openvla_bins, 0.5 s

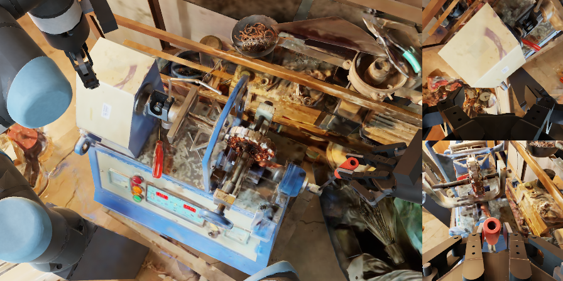R 268 49 747, -57 -13 81, 60 -73 31, 28. L -243 -145 758, -3 34 94, 43 86 -29, 85. Camera 971, -1 -33 -94

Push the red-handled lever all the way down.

133 114 137 114 123 168 85 128 128 128 128 128 128 255
